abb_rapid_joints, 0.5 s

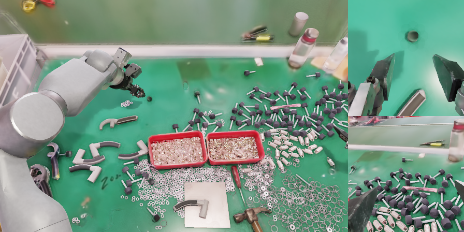R joints -66 51 68 98 24 -34 -53, 542 -451 217, 88 38 -28, 39 -92 0, 88. L joints 131 68 -59 -54 -112 27 27, 732 239 101, 39 -26 -88, -57 -82 -1, 46. Camera 103 80 904, 55 2 -84, 3 -100 0
T_ROB_R: MoveAbsJ [-65.6,51.2,68.1,98.0,23.5,-34.0,-52.8], vmax, fine, tool0;
T_ROB_R: g_MoveTo 88.2;
T_ROB_L: MoveAbsJ [130.9,67.5,-59.1,-54.5,-112.1,27.0,27.4], vmax, fine, tool0;
T_ROB_L: g_MoveTo 45.6;

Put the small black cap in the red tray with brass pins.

T_ROB_L: MoveAbsJ [130.7,69.2,-57.3,-55.4,-117.5,25.4,24.1], vmax, fine, tool0;
T_ROB_L: g_MoveTo 46.8;
